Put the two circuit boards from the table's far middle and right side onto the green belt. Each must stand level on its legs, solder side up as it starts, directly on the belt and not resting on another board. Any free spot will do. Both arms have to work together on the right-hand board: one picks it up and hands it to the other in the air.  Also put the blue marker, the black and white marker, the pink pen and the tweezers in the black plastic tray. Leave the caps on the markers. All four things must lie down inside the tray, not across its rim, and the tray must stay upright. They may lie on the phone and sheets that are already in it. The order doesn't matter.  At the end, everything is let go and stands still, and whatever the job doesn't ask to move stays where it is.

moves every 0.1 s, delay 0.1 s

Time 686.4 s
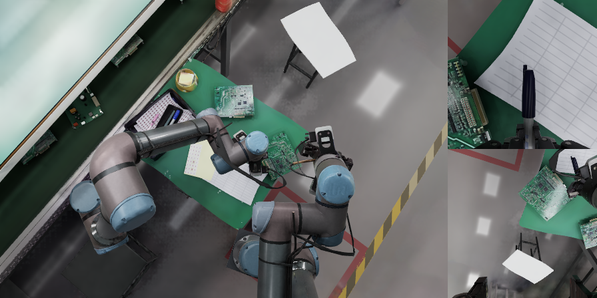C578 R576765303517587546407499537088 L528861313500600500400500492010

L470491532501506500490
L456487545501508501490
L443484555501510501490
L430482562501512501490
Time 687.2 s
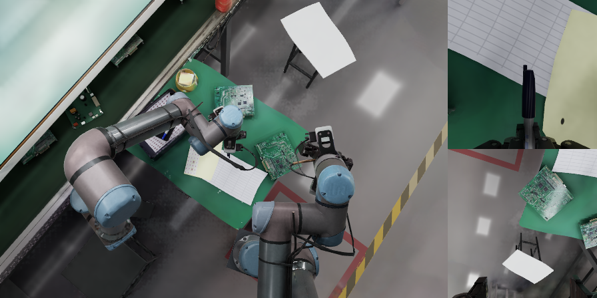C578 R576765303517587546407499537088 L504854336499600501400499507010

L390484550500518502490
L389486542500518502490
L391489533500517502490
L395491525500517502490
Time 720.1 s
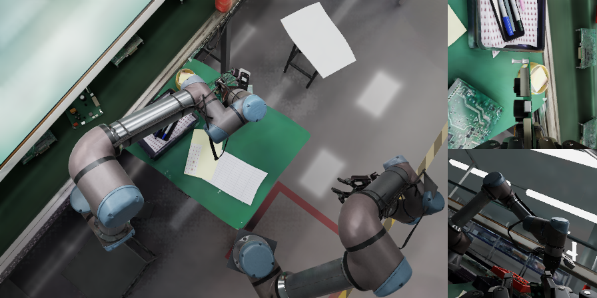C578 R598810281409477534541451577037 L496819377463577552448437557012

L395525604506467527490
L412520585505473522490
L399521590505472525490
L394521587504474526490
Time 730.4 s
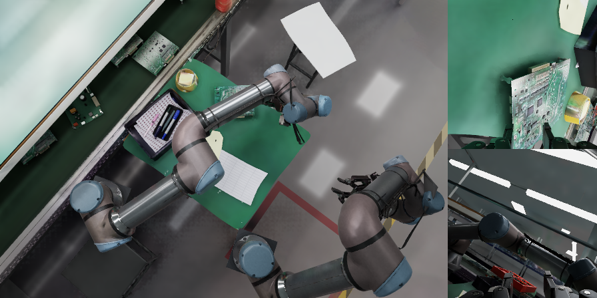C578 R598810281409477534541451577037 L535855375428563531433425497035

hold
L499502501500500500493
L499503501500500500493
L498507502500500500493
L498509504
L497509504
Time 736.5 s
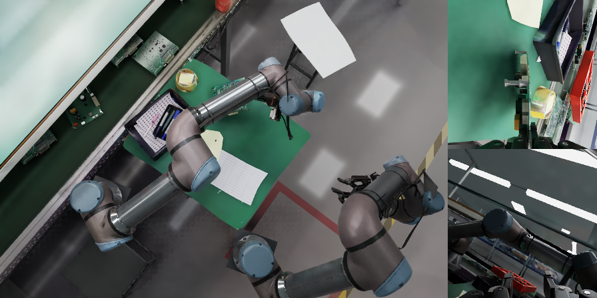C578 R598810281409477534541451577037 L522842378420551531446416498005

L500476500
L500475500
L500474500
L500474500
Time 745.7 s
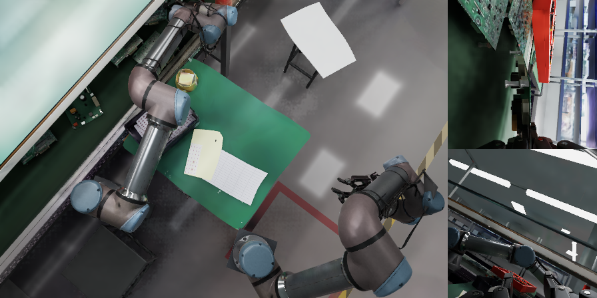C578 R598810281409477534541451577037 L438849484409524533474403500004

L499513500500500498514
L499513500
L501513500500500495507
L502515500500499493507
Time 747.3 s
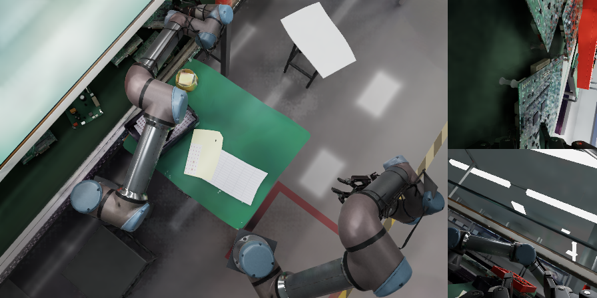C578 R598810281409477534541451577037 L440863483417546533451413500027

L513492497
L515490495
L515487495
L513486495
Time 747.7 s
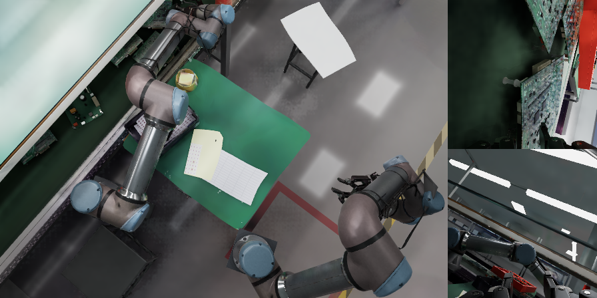C578 R598810281409477534541451577037 L442863483418547533451413500027

L511486497
L509487498
L508484498
L507480497
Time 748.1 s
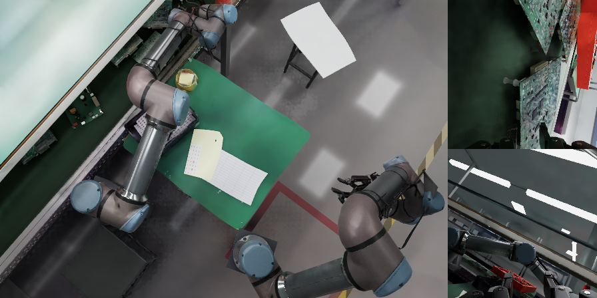C578 R598810281409477534541451577037 L445861482418547533451413500027

L507476497
L507474496
L507473496
L507472496
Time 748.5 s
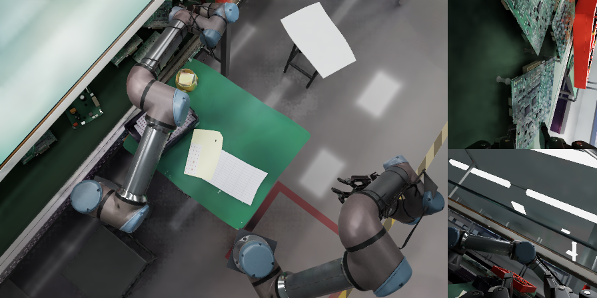C578 R598810281409477534541451577037 L446857481418547533451413500027

L507472496
L507472496
L506477497
L505483498
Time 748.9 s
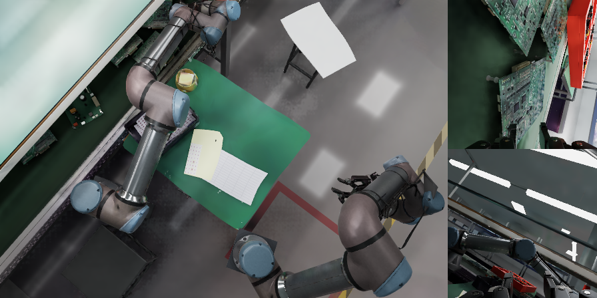C578 R598810281409477534541451577037 L447851480418547533451413500027

L503488499
L502492500
L502494500
L502495500
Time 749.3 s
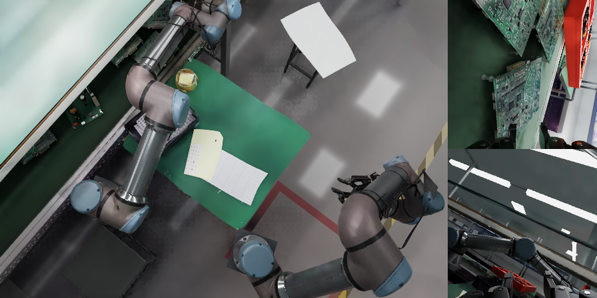C578 R598810281409477534541451577037 L448849479418547533450413500027

L501496500
L501498500
hold
hold
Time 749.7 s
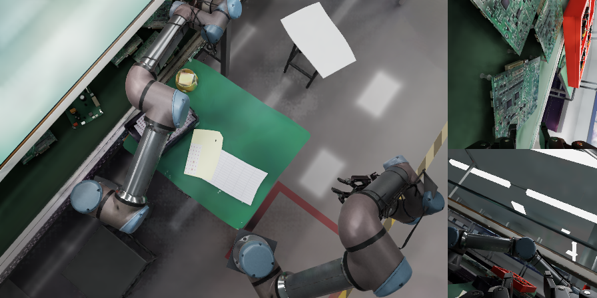C578 R598810281409477534541451577037 L448847479418547533450413499027

hold
hold
hold
hold
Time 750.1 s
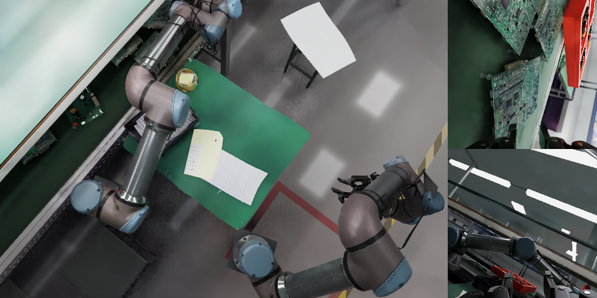C578 R598810281409477534541451577037 L448847479418547533450413499027

hold
hold
hold
hold
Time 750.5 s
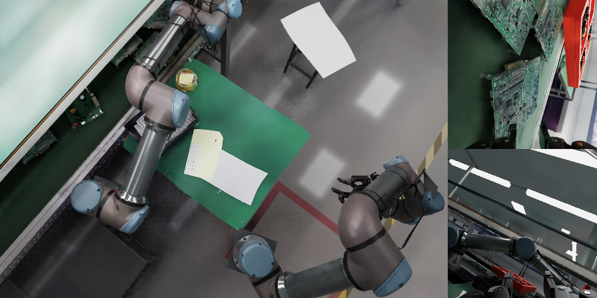C578 R598810281409477534541451577037 L448847479418547533450413499027

hold
hold
hold
hold
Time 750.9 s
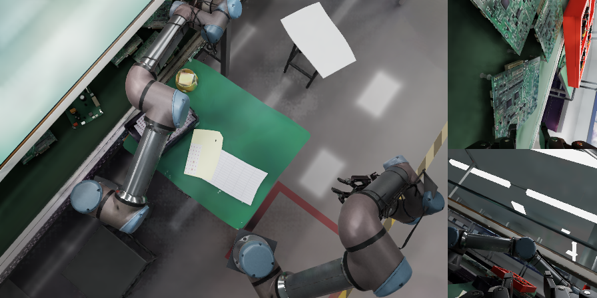C578 R598810281409477534541451577037 L448847479418547533450413499027

done
